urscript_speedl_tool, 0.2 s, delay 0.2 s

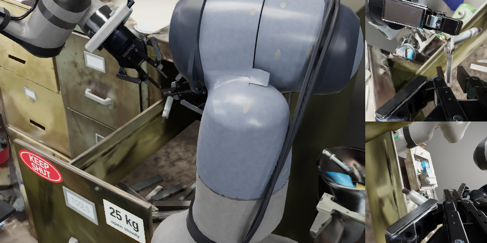R -35 534 939, -95 27 16, -20 -91 38, 7. L -55 539 1009, 73 58 -36, -68 65 -34, 26. Camera 1983, 0 55 84, 100 0 0

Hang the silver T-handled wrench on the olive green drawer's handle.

speedl(in_tool([0.000, 0.000, 0.000, 0.00, 0.00, 0.00]), a=5) # right
rq_move(254) # right
speedl(in_tool([0.000, 0.003, 0.032, 0.00, 0.00, 0.00]), a=5) # left
rq_move(179) # left
